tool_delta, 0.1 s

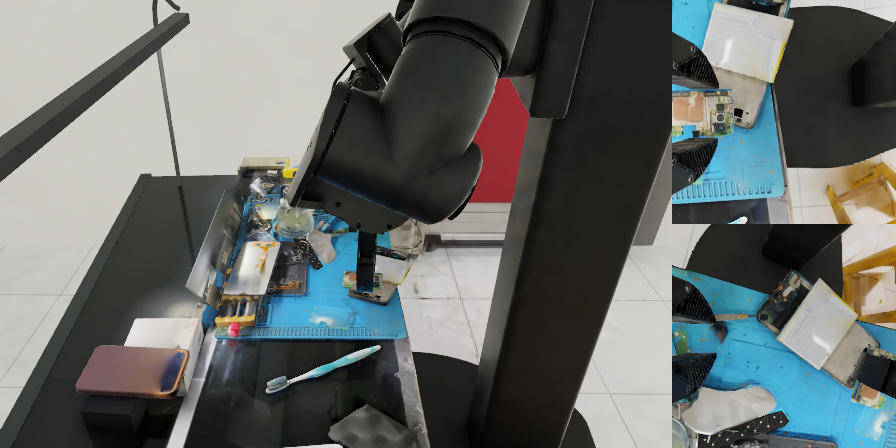R 47 560 910, 1 94 -33, -97 -7 -24, 25. L 52 559 716, 0 100 0, -12 0 -99, 44. Camera 611, 0 54 84, 100 0 0

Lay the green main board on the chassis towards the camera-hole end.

R463519488489508534500 L512488503499500527486
